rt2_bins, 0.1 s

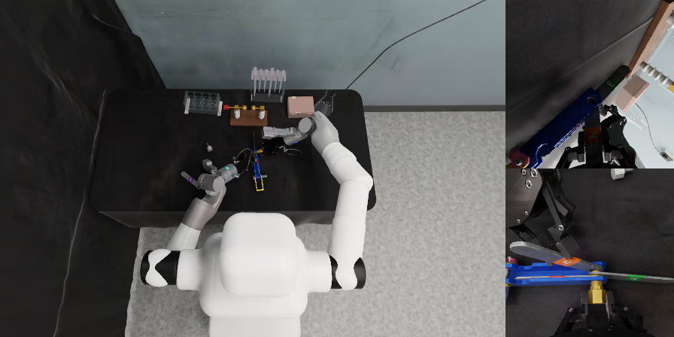R 502 -41 23, -11 70 -70, 99 16 0, 21. L 452 8 63, 61 -57 -55, 73 13 67, 22. Camera -6 10 1245, 33 -1 -94, 2 -100 1

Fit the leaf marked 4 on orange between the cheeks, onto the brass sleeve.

0 128 128 128 128 128 128 255 128 128 128 128 128 130 255
